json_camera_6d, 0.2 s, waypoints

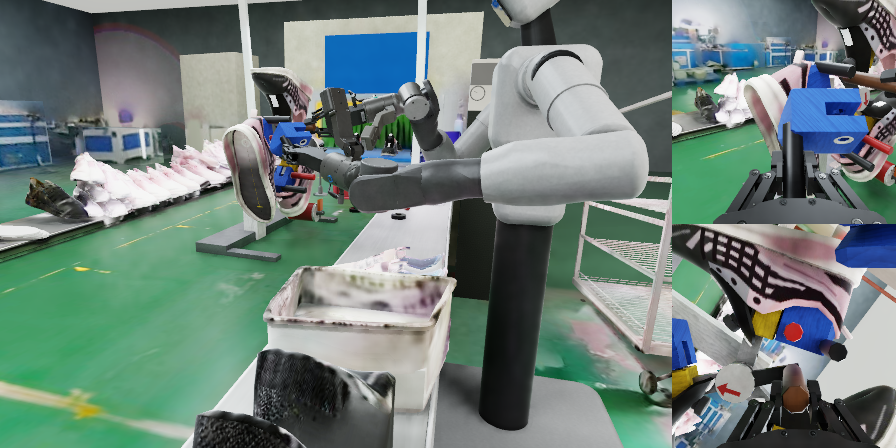R -65 -239 1081, -97 22 6, -20 -65 -74, 20. L -92 -153 902, -61 -35 72, 79 -15 60, 17. Camera 328, 1 -97 -25
{"right": {"position": [-0.065, -0.239, 1.081], "rotation": [0.124, 0.727, -0.675, -0.197, -0.649, -0.735], "gripper": 0.020}, "left": {"position": [-0.092, -0.153, 0.902], "rotation": [0.099, -0.926, -0.364, 0.789, -0.150, 0.596], "gripper": 0.017}}

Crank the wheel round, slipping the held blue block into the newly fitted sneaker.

{"right": {"position": [-0.063, -0.244, 1.084], "rotation": [0.107, 0.674, -0.731, -0.168, -0.713, -0.681], "gripper": 0.000}, "left": {"position": [-0.083, -0.152, 0.907], "rotation": [-0.002, -0.902, -0.431, 0.805, -0.257, 0.535], "gripper": 0.000}}
